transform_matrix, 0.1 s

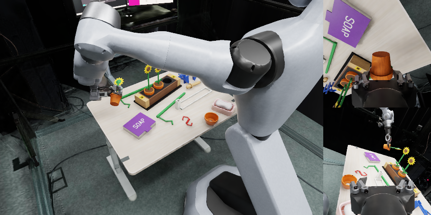R 297 -197 214, 39 85 -35, 88 -22 43, 78. L 580 351 153, 37 -43 -82, 63 77 -11, 63. Camera -252 611 825, 62 -41 -67, -56 -83 -1
right matrix: -0.287 0.875 0.389 0.297 0.473 -0.224 0.852 -0.197 0.833 0.428 -0.350 0.214; gripper: 0.078
left matrix: -0.681 0.631 0.371 0.580 0.478 0.767 -0.427 0.351 -0.554 -0.114 -0.825 0.153; gripper: 0.063

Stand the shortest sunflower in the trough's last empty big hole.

right matrix: -0.376 0.856 0.355 0.294 0.465 -0.158 0.871 -0.172 0.802 0.493 -0.338 0.216; gripper: 0.079
left matrix: -0.638 0.694 0.335 0.561 0.509 0.705 -0.494 0.332 -0.579 -0.145 -0.803 0.162; gripper: 0.022
